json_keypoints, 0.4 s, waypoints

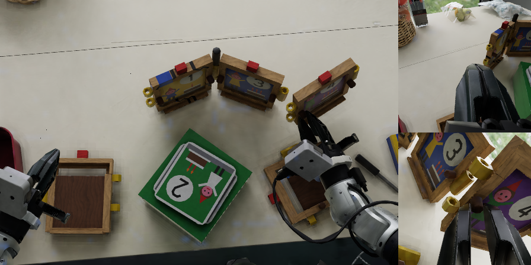R 344 -180 98, 94 28 -21, 34 -64 69, 11. L 278 216 195, 87 -44 -22, -45 -89 1, 0. Camera 85 14 946, 28 -2 -96, -6 -100 0
{"right": {"points": [231.4, -213.5, 123.1, 338.5, -169.8, 87.5, 349.3, -189.8, 109.1]}, "left": {"points": [173.5, 268.9, 220.6, 273.5, 207.2, 194.7, 282.5, 225.0, 194.5]}}

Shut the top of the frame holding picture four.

{"right": {"points": [247.1, -210.1, 107.4, 360.7, -180.1, 80.7, 365.7, -195.5, 92.4]}, "left": {"points": [173.1, 268.9, 221.4, 273.5, 207.0, 196.6, 282.5, 224.9, 196.5]}}
